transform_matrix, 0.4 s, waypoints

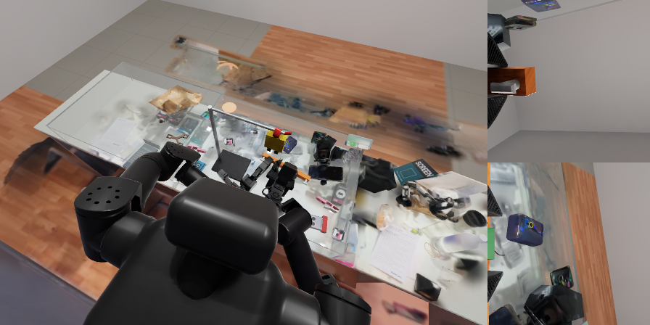R 480 -56 148, 90 -2 -43, -8 -99 -13, 51. L 486 21 125, 93 -32 14, -19 -10 98, 25. Camera 22 -66 894, 46 21 -86, 41 -91 0
right matrix: 0.428 -0.080 0.900 0.480 -0.147 -0.989 -0.018 -0.056 0.892 -0.125 -0.435 0.148; gripper: 0.051
left matrix: 0.303 -0.185 0.935 0.486 0.941 -0.099 -0.325 0.021 0.153 0.978 0.144 0.125; gripper: 0.025

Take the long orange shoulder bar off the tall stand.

right matrix: 0.417 -0.086 0.905 0.487 -0.153 -0.988 -0.024 -0.057 0.896 -0.128 -0.426 0.146; gripper: 0.000
left matrix: 0.302 -0.184 0.935 0.486 0.941 -0.100 -0.324 0.022 0.153 0.978 0.143 0.125; gripper: 0.000
